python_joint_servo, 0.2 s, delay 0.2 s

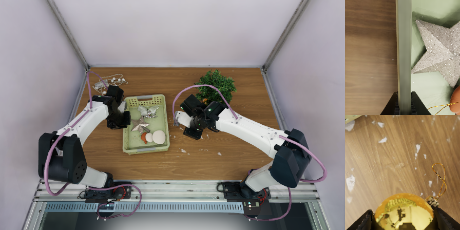R joints 47 89 70 -53 3 -24, 241 -60 122, 25 19 -95, 92 -35 17, 47. L joints -9 86 60 -55 4 -15, 282 250 81, 15 -9 -99, 10 -99 10, 6. Camera -112 19 849, 51 0 -86, 0 -100 0
right.servo_j([0.813, 1.549, 1.219, -0.919, 0.045, -0.426])
right.gripper.move(0.047)
left.servo_j([-0.155, 1.503, 1.045, -0.954, 0.061, -0.268])
left.gripper.move(0.006)

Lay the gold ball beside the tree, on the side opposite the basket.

right.servo_j([0.721, 1.351, 1.047, -0.882, -0.004, -0.344])
right.gripper.move(0.043)
left.servo_j([-0.002, 1.494, 1.087, -1.026, 0.089, -0.092])
left.gripper.move(0.000)
